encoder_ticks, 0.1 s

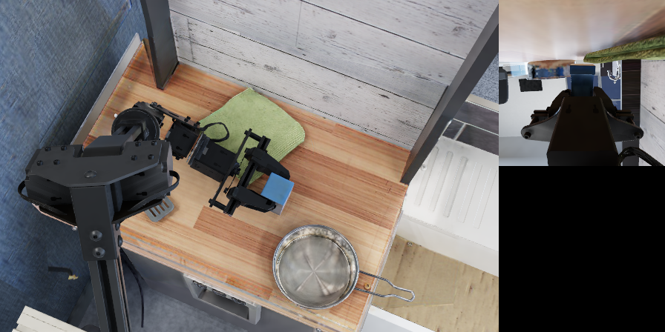R joints 29 41 14 -58 92 -25, 298 10 58, 1 -97 -23, 100 -1 6, 30. Camera 65 -77 770, 32 16 -93, 44 -90 0
2380,2518,2213,1393,3091,1764,30

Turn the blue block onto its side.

2395,2538,2223,1375,3098,1758,0
